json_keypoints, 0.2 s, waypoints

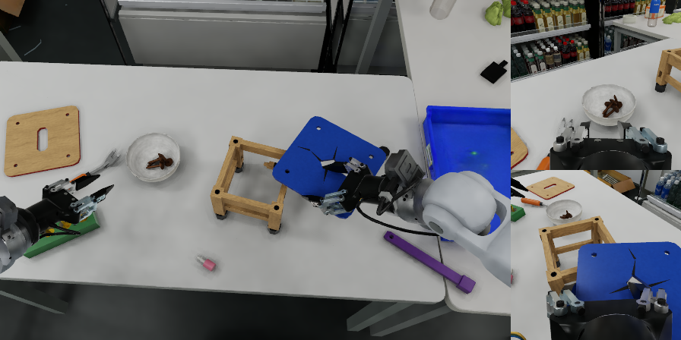R 530 -78 145, 38 64 -67, 86 -51 0, 77. L 514 359 109, 74 -43 -52, -51 -86 -2, 39. Camera 167 14 896, 45 3 -89, 7 -100 0
{"right": {"points": [484.5, -154.9, 225.3, 488.0, -53.5, 145.0, 571.3, -102.7, 144.7]}, "left": {"points": [424.9, 410.3, 171.5, 498.5, 334.0, 108.0, 528.6, 384.6, 109.4]}}

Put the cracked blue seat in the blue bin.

{"right": {"points": [486.3, -234.5, 216.2, 526.4, -150.0, 136.1, 566.9, -188.1, 135.4]}, "left": {"points": [405.4, 332.7, 170.0, 479.7, 256.0, 106.6, 510.7, 312.6, 107.3]}}
